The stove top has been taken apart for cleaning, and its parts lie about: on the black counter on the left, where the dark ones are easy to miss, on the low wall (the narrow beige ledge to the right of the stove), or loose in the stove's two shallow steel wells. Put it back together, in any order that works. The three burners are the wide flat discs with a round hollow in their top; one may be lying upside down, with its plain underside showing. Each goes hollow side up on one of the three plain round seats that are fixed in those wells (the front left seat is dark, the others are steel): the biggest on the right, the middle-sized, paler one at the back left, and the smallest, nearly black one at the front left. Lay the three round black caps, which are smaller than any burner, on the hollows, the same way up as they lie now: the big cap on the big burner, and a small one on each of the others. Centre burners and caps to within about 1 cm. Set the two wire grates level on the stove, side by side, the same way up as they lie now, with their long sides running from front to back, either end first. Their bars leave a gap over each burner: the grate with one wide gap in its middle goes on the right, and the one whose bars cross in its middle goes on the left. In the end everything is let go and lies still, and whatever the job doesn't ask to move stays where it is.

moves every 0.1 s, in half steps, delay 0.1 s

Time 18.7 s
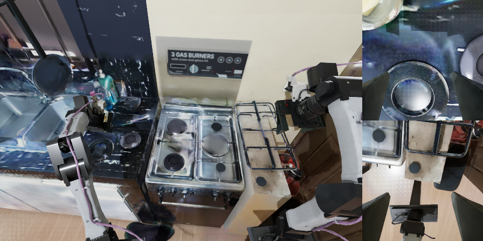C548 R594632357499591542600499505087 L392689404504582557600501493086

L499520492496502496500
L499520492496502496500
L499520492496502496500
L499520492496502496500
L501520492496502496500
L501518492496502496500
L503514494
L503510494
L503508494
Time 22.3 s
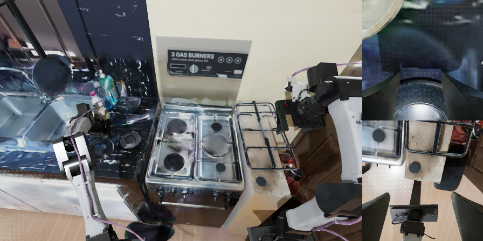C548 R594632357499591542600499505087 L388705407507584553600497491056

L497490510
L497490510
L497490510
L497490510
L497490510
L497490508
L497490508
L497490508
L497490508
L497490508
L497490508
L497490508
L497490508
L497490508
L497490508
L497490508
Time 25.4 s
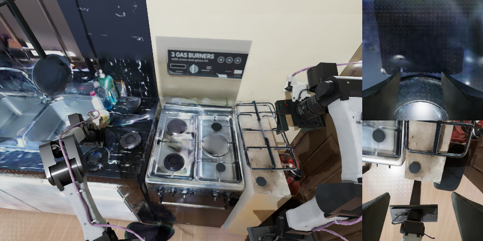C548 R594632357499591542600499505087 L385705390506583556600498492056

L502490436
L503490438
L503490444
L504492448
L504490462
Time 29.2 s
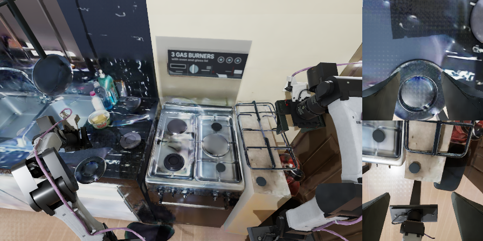C548 R594632357499591542600499505087 L378683369508571570596476514056

L510510396541440394500
L512500401543442392500
L512490401545442391500
L512498403545446393500
L511510407545448395500
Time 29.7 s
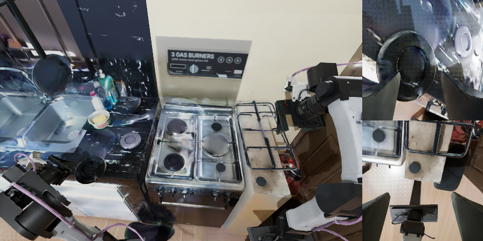C548 R594632357499591542600499505087 L374687346502541591555423533056

L515538425535460406500
L521570442527472413500
L526588469516486429500
L524584485510494447500
L521562496504500464500
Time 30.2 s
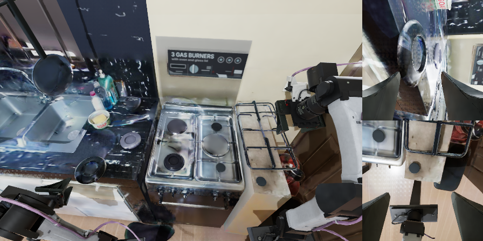C548 R594632357499591542600499505087 L373696335492523597518405524056

L516550498503502476500
L512530499502502486500
L510522499501502488500
L508514499501502490500
L508514499501502492500
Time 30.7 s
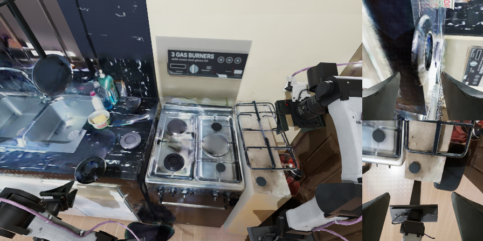C548 R594632357499591542600499505087 L374701335493523597510403523056

L508516501501502492500
L508516501499502492500
L510516501499502490500
L510516501499502490500
L508514501501502492500
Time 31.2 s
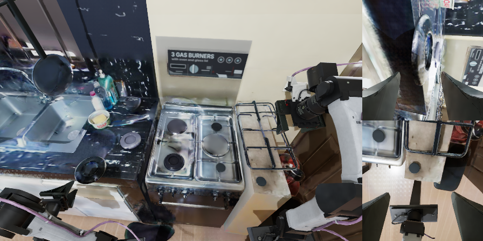C548 R594632357499591542600499505087 L374701335493522597509403523056

L508514501501502492500
L508516501499502492500
L510516501499502492500
L508516501499502492500
L508516501499502492500
L508516501499502492500
L508516501499502492500
L508514501501502492500
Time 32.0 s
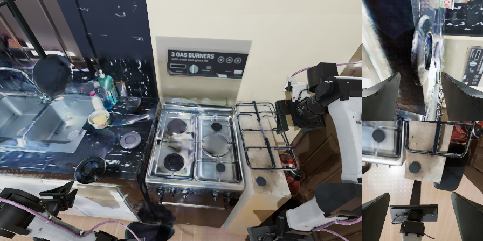C548 R594632357499591542600499505087 L374701335493522597509403523056

L508512501501502494500
L504506500
L504502502
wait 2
L504502502
L502502502
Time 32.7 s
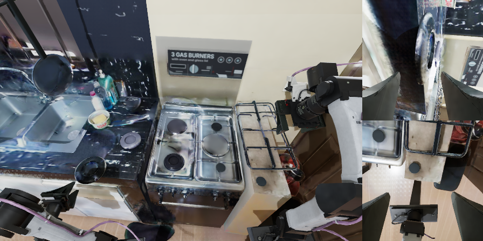C548 R594632357499591542600499505087 L375703335494523597507403523056

L504504500
L504502500
L508504515500502498508
L513506530500502498508
L515508540500502496505
L519514545497498492500
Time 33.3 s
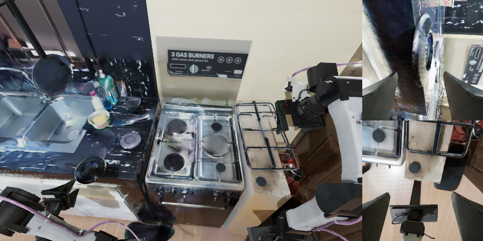C548 R594632357499591542600499505087 L376702338496521598510403521063

L515514542497496492500
L513514542495494491500
L510514535495494491500
L505514529497492494500
L498512518496492496500
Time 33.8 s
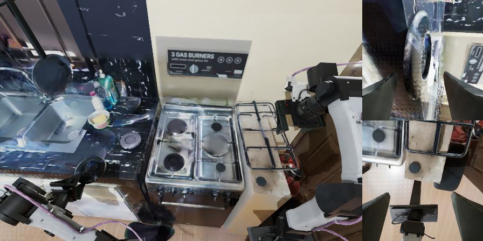C548 R594632357499591542600499505087 L380703345497521598509403521063

L497512510497494494500
L495508505496494496500
L498508504
L498506504
L500506504
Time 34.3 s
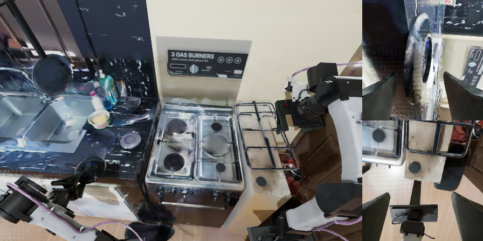C548 R594632357499591542600499505087 L379704347496521598507403522063

L500506504
L500506504
L500506504
L500506504
L500506504
L500504502
hold
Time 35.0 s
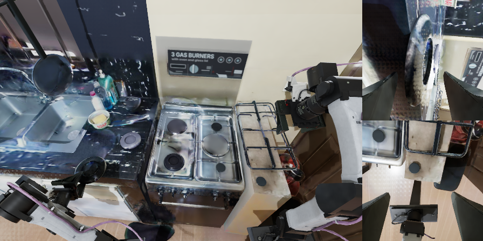C548 R594632357499591542600499505087 L379704347495522597506403523063

hold
hold
L500502500500500500460
L500502500500500500460
L500502500500500500460
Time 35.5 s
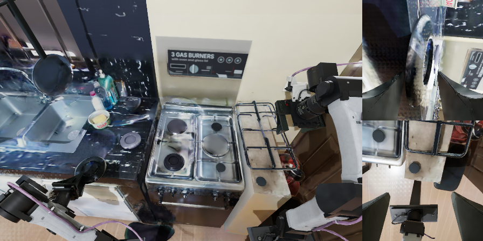C548 R594632357499591542600499505087 L379704347494523597505403523024

L500500500500500500476
L502496500502502502486
L500500500500502502487
L500500500500502504487
L500500500500502504487
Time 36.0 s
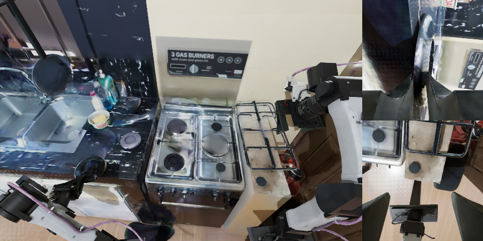C548 R594632357499591542600499505087 L379704347494522597504403523014

L498466504505502509490
L493432509512502514490
L501386506512502514490
L508360501507502511490
L553372512505508511492
L591386531508516517492
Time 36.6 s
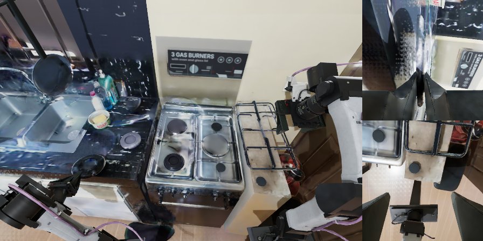C548 R594632357499591542600499505087 L381691348494521598504402521009

L632436544505522511492
L645470547502522504492
L643482549500518502492
L637478552502514504492
L630474556503512506492
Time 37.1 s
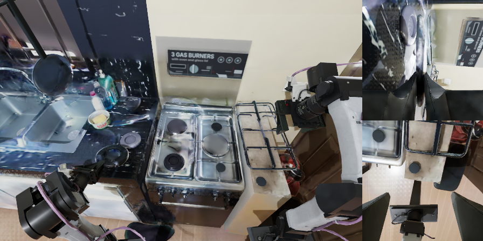C548 R594632357499591542600499505087 L412684356512523596513403522009

L626472557503510506492
L624474559504508504492
L624472561506506503492
L623470567506506503492
L620468577508506501492
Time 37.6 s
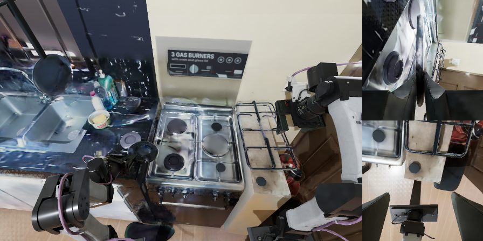C548 R594632357499591542600499505087 L445686364529529591520405524009

L621462585508506501492
L625464583508506499492
L631462584508506499492
L635462585508508497492
L637460583508510497492
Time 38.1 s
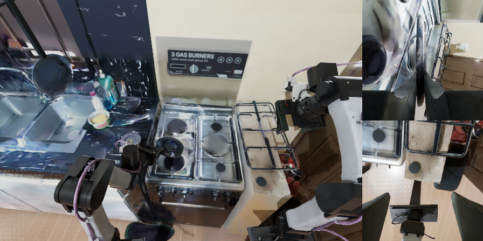C548 R594632357499591542600499505087 L479688376541534585527407524009

L639456583509510495492
L643454581509512493492
L645450582509512493492
L644450578509514491492
L644448576511514491492
